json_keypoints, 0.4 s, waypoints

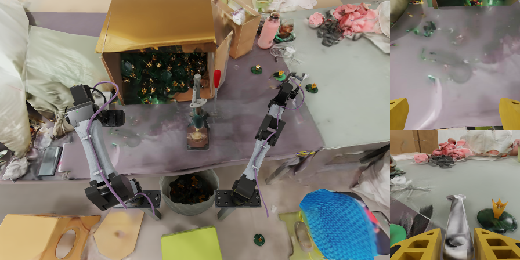R 643 -635 75, 70 -71 -3, -71 -70 1, 24. L 269 312 285, 52 0 -85, 0 -100 0, 75. Camera -192 -19 1002, 49 -2 -87, -1 -100 1
{"right": {"points": [558.2, -549.4, 79.1, 658.1, -619.2, 75.3, 626.9, -650.1, 75.6]}, "left": {"points": [206.6, 311.7, 387.9, 269.4, 264.7, 285.4, 268.9, 359.8, 285.6]}}

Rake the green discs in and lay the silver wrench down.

{"right": {"points": [558.2, -549.3, 76.2, 649.2, -628.0, 71.5, 634.9, -642.0, 71.5]}, "left": {"points": [206.6, 311.7, 387.9, 269.4, 264.6, 285.4, 268.9, 359.9, 285.6]}}
